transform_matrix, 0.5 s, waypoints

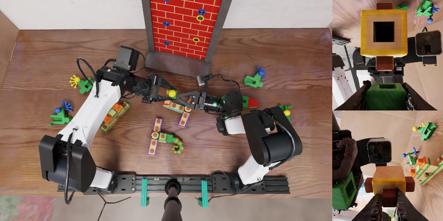R 298 -19 181, 19 98 3, 30 -3 -96, 13. L 290 8 232, -4 -88 -47, 93 -21 31, 28. Camera 0 21 873, 34 1 -94, 0 -100 -1
right matrix: 0.937 0.295 0.187 0.298 -0.187 -0.028 0.982 -0.019 0.295 -0.955 0.029 0.181; gripper: 0.013
left matrix: 0.374 0.926 -0.044 0.290 0.425 -0.213 -0.880 0.008 -0.824 0.311 -0.473 0.232; gripper: 0.028

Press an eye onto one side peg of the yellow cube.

right matrix: 0.948 0.240 0.207 0.302 -0.197 -0.063 0.978 -0.024 0.248 -0.969 -0.013 0.167; gripper: 0.000
left matrix: 0.324 0.943 -0.075 0.303 0.409 -0.211 -0.888 0.010 -0.853 0.257 -0.454 0.210; gripper: 0.018
